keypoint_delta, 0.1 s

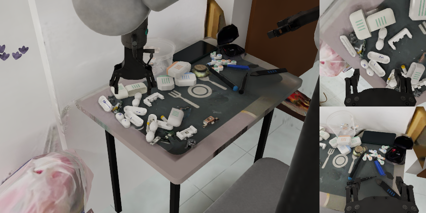R 316 417 892, -68 59 44, 55 2 83, 72. L -68 502 726, -7 99 9, 100 7 5, 72. Camera 579, 0 61 79, 100 0 0

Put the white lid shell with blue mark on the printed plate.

R500500500502500504498500496 L508517510499502466501500505
